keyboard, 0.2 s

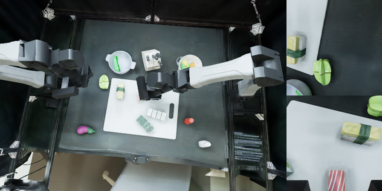R 27 781 169, -65 75 -12, -18 0 98, 22. L -252 695 245, 27 95 -15, -96 26 -10, 57. Camera 827, 1 98 21, 100 -1 0

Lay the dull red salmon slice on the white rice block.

R> a1 x17 L> x1
